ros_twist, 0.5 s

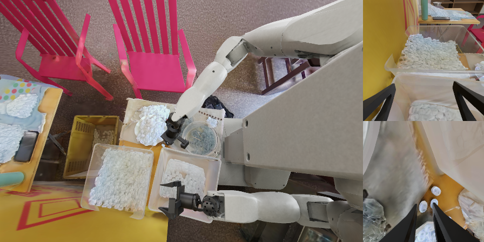R 449 -9 27, 21 41 -89, 53 72 45, 24. L 446 240 180, 93 -1 -36, -1 -100 1, 89. Camera 371 77 875, 1 -24 -97, -100 -5 0

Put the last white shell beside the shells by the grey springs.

right_twist: {linear: {x: 0.058, y: -0.120, z: 0.097}, angular: {x: -0.25, y: 0.56, z: -0.85}}
right_gripper: {position: 0.024}
left_twist: {linear: {x: 0.000, y: 0.000, z: 0.000}, angular: {x: 0.00, y: 0.00, z: 0.00}}
left_gripper: {position: 0.089}
